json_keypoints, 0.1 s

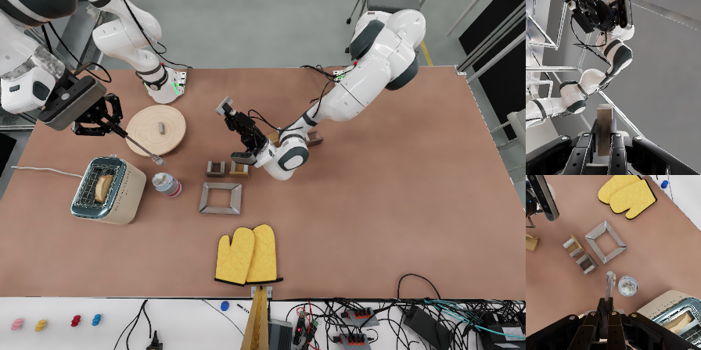R 521 -365 448, 8 20 -98, 79 -61 -5, 8. L 410 -94 406, -34 -58 74, 38 64 67, 17. Camera 828 28 931, -35 -1 -94, 0 100 -1
{"right": {"points": [511.2, -388.3, 565.6, 510.2, -356.2, 449.1, 532.3, -373.1, 447.6]}, "left": {"points": [450.4, -25.4, 316.9, 416.9, -82.5, 418.7, 402.7, -106.4, 393.8]}}

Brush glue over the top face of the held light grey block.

{"right": {"points": [462.4, -374.3, 575.7, 478.1, -342.7, 460.6, 493.7, -355.2, 461.0]}, "left": {"points": [450.4, -25.3, 317.0, 413.7, -87.9, 413.1, 406.1, -100.8, 399.7]}}
